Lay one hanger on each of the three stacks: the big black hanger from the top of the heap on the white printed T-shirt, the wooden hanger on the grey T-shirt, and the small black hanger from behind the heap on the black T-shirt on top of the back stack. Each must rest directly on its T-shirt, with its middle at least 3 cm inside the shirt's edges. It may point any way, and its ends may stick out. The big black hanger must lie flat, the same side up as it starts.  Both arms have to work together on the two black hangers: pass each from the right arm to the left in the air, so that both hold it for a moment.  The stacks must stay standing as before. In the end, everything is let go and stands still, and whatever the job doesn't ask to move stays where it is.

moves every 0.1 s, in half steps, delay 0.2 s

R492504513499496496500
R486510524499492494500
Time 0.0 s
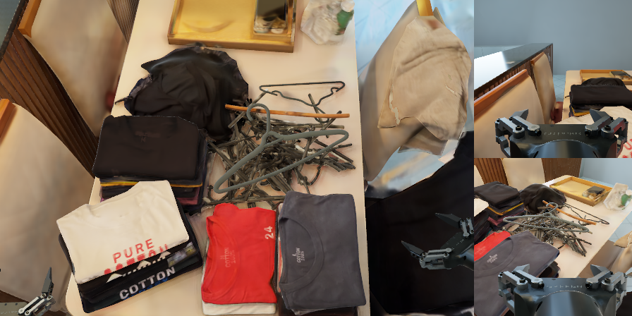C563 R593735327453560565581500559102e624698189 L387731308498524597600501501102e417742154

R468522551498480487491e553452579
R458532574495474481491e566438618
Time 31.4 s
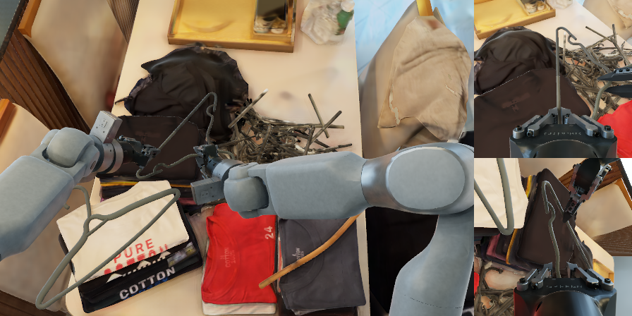C563 R471743378459566563487427567026e566634309 L449746381540579545580493441006e396643270

R509488481 L504496501
R521468465e514456466 L493502507502500502494e513490504
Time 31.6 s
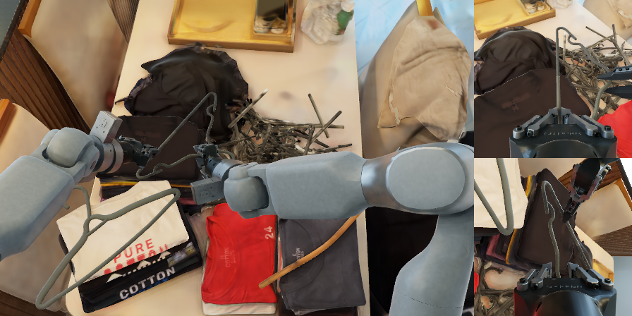C563 R471743378459566563487427567028e567634309 L449746381540579546580493441006e396643270

R529452452e521442449 L482508511502498502494e515492507
R553444441 L455518524503492505494
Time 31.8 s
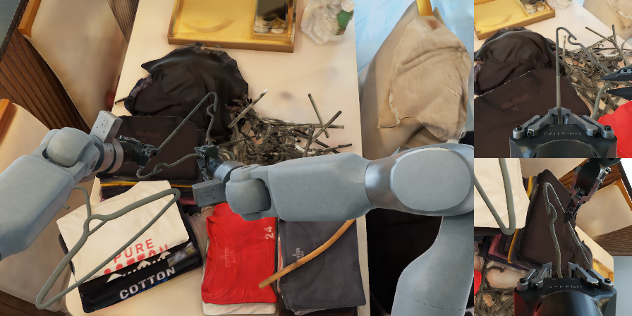C563 R473740375459566563487427568028e568631306 L449747381540579546580493441006e396642271

R575446432 L435524535505488507494
R602464433 L417538544505486507494
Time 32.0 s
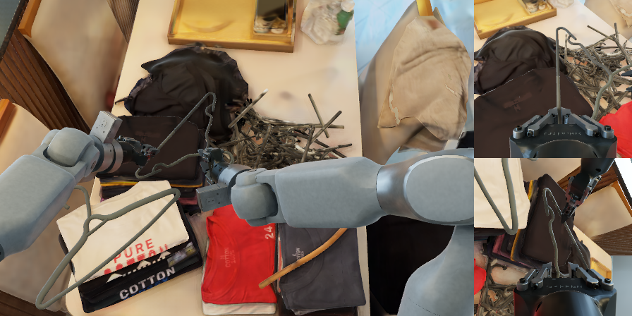C563 R475735371459565563487427567028e571626302 L447747382539580547581495442006e397642271

R613478437e598470410 L406542550507484507494
R607490446e587478412 L420546540505486507494
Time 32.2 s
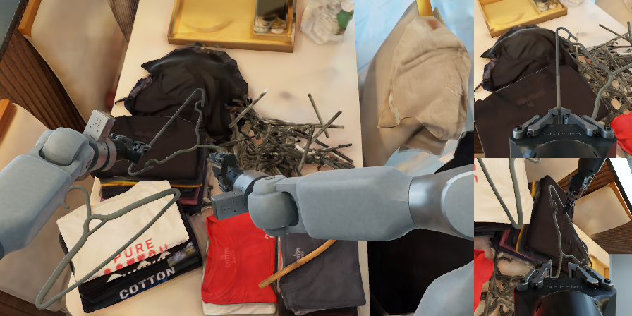C563 R486729363459565564487426566028e582621292 L439751387534579550584498446006e397645273

R594488454 L442548528503490507494
R565492467 L473542515501494504494
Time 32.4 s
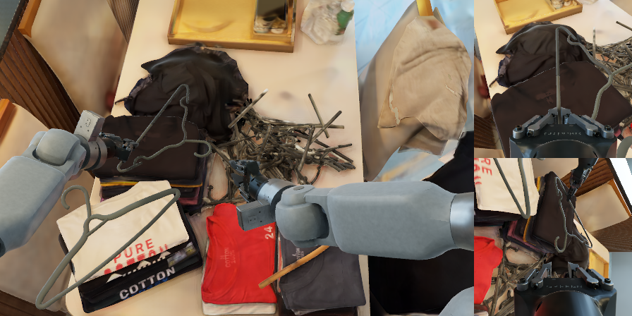C563 R498727358459565563486427567028e592620284 L430756392529579553587501451006e397649274

R541496477 L491534506
R519500487 L500522502
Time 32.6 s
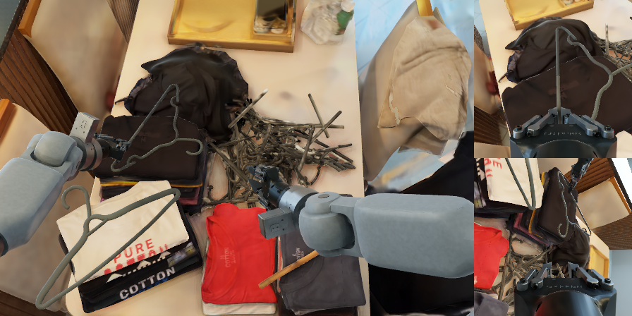C563 R505726354459565563487427567028e598619278 L426761393526580554588503453006e397652276

R507502495 L498514502
Re491490494 L498506502
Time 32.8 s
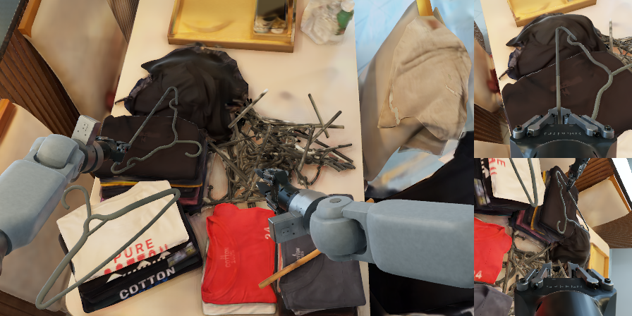C563 R507726353459565563487427567028e600619275 L427763393526580554588503453006e397653277

Re491490494
hold
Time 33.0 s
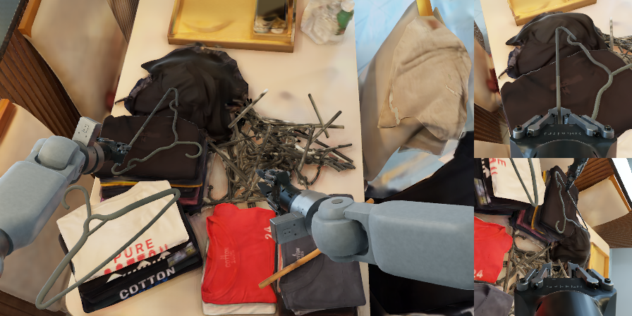C563 R507726353459566563487427567028e600619275 L426764393526580554588503453006e397654277

hold
hold
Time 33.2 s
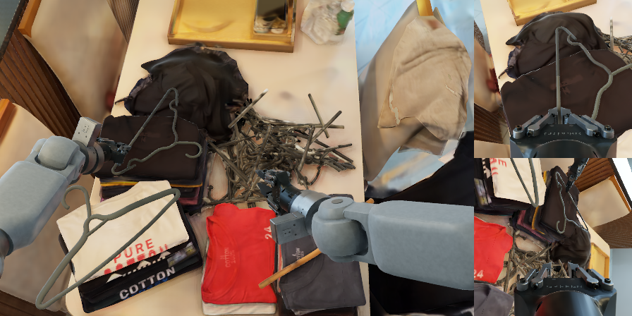C563 R507726353459566563487427567028e599618274 L426764393526580554588503453006e397654277

hold
L500500500500500500532
L500500500500500500532
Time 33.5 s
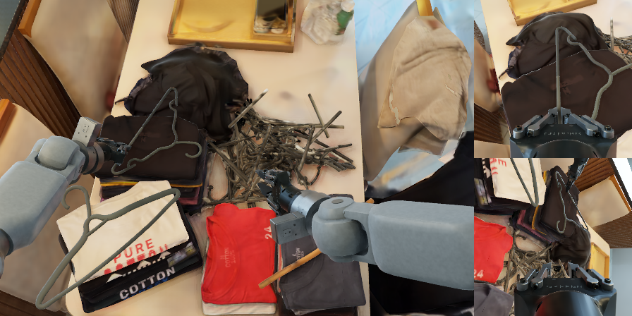C563 R507726353459566563487427567028e599618274 L426764394526580555588503453006e397654277

L500500500500500500525
L500500500500500500509
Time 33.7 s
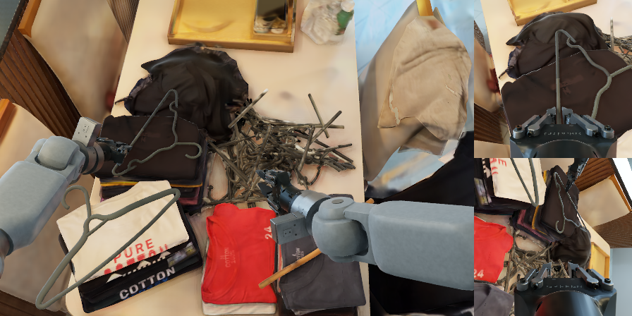C563 R507726353459566563487427567028e599618274 L426764394526580555588503453029e397654277

L499488496
L495476493
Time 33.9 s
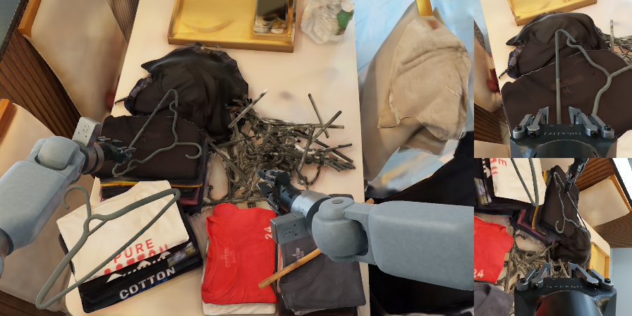C563 R507726353459566563487427567028e599618274 L426764394526580555588503453036e397654277

L491448484
L489428474
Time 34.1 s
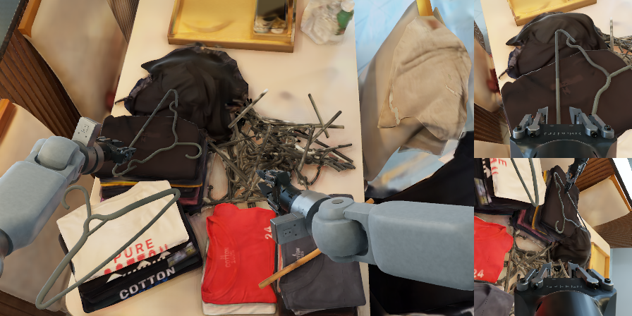C563 R507726353459566563487427567028e599618274 L426762393526579555588503453037e396652276

L489418472
L491422470
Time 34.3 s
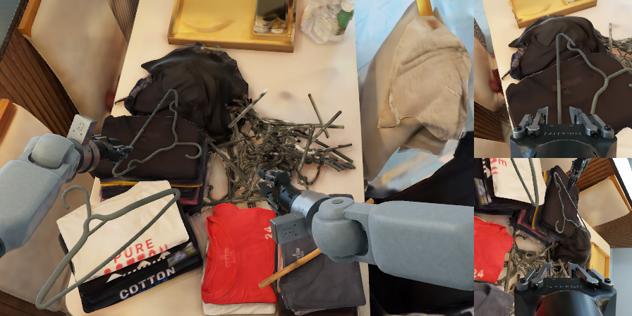C563 R507726353459566563487427567028e599618274 L424755391526579555588504453037e395648272

L492444474
L497464483
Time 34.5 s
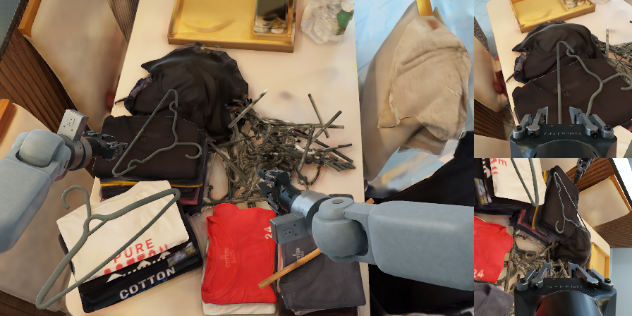C563 R507726353459566563487427567028e599618274 L423748389526579555588504453037e394644269

L500488488
L501496494
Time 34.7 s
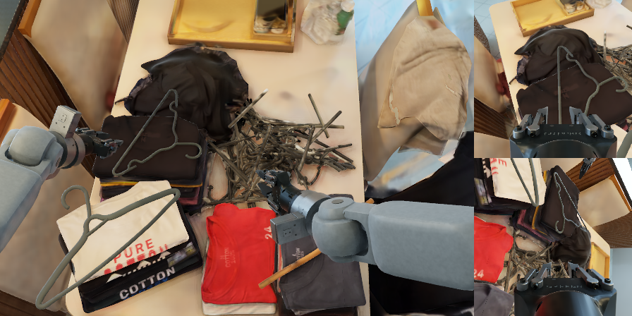C563 R507726353459566563487427567028e599618274 L423742387526579555588504453037e393640266

L501500496
hold
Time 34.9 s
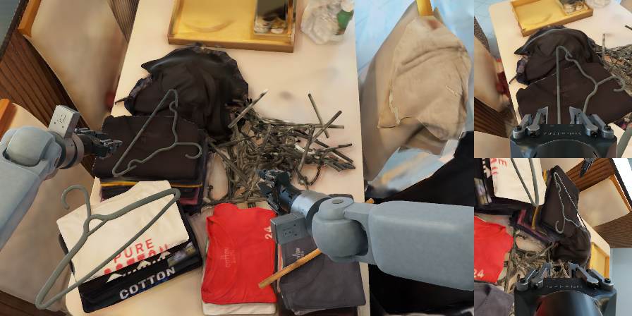C563 R507726353459566563487427567028e599618274 L423742387526579555588503453037e393640265

hold
hold
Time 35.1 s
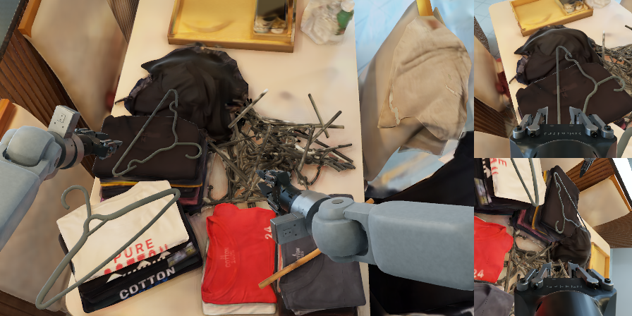C563 R507726353459566563487427567028e599618274 L423742387526579555588503453037e393640265

hold
hold
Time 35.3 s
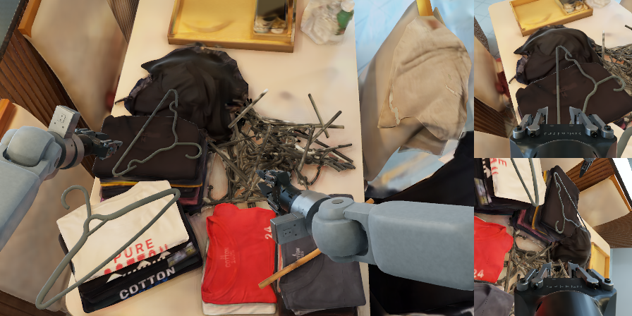C563 R507726353459566563487427567028e599618274 L423742386526579555588503453037e393640265

hold
hold
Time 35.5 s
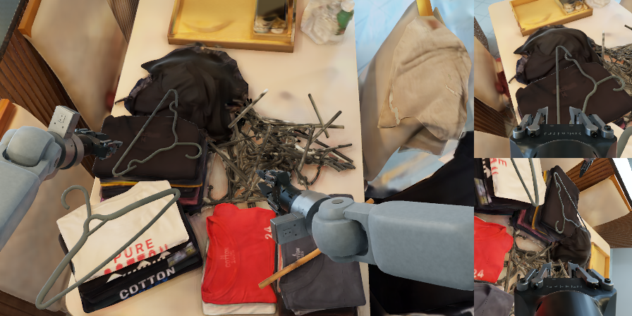C563 R507726353459566563487427567028e599618274 L423742386526580555588503453037e393640265

hold
hold
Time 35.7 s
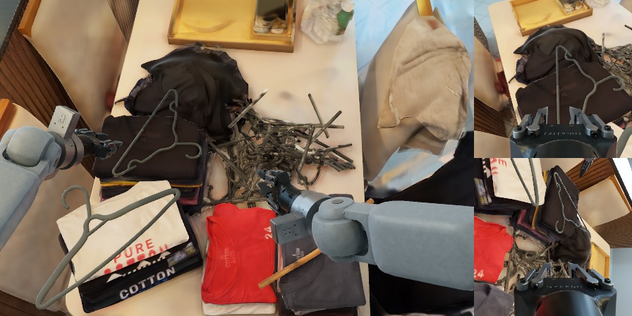C563 R507726353459566563487427567028e599618274 L423742386526580555588503453037e392640265

hold
hold
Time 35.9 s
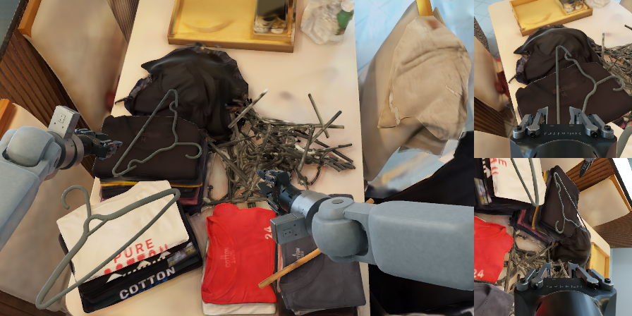C563 R507726353459566563487427567028e599618274 L423742386526580555588503453037e392640265

hold
hold
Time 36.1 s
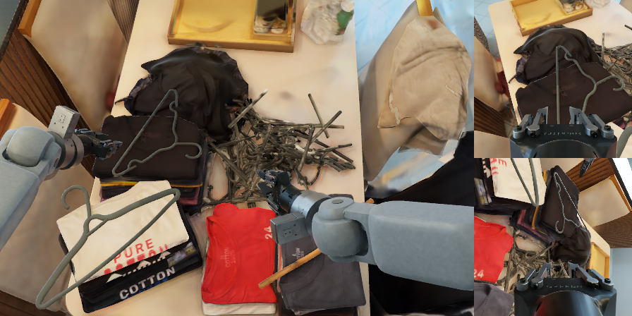C563 R507726353459566563487427567028e599618274 L423742386526580555588503453037e392640265

done
